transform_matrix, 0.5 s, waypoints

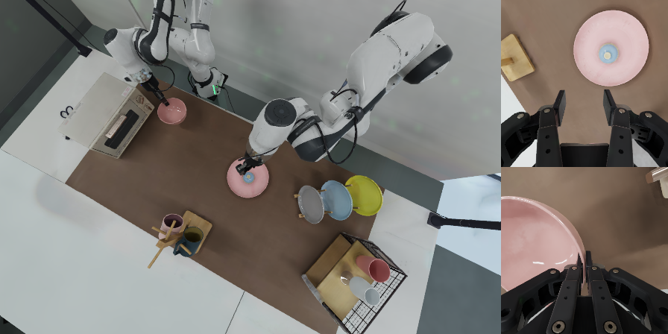R 293 -436 111, 10 24 -97, -41 -88 -26, 6. L 446 145 289, 24 -11 -96, -87 42 -27, 48. Camera 570 216 967, -19 -10 -98, -46 89 0
right matrix: 0.908 -0.406 0.103 0.293 -0.419 -0.876 0.240 -0.436 -0.008 -0.261 -0.965 0.111; gripper: 0.006
left matrix: -0.432 -0.869 0.241 0.446 -0.902 0.417 -0.113 0.145 -0.002 -0.266 -0.964 0.289; gripper: 0.048

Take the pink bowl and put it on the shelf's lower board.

right matrix: 0.985 -0.166 0.041 0.391 -0.171 -0.951 0.259 -0.259 -0.004 -0.262 -0.965 0.173; gripper: 0.000
left gripper: 0.049
